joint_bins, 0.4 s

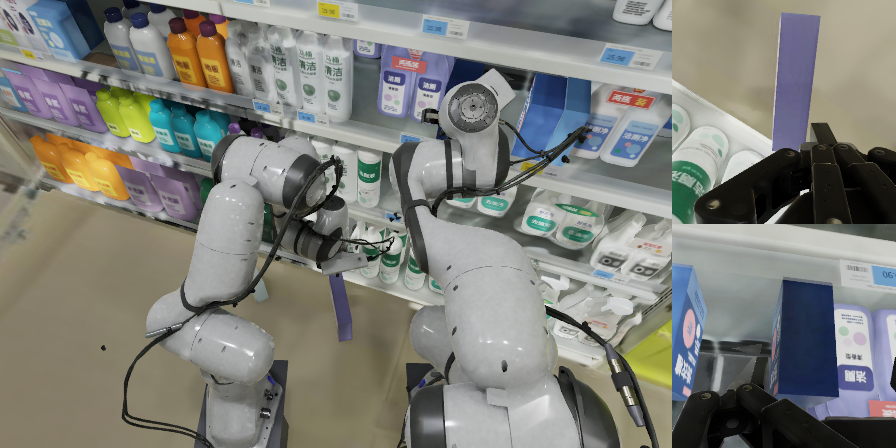R joints -11 -55 14 -155 2 147 9, 440 -239 921, 72 -16 -67, 18 98 -3, 89. L joints -23 40 -3 -135 3 173 -45, 410 39 324, -4 -1 -100, -27 96 0, 0. Camera -319 -20 1559, 60 4 -80, 3 -100 -3

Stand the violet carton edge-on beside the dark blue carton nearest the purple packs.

128 128 128 128 128 128 128 255 122 155 132 143 129 141 128 125
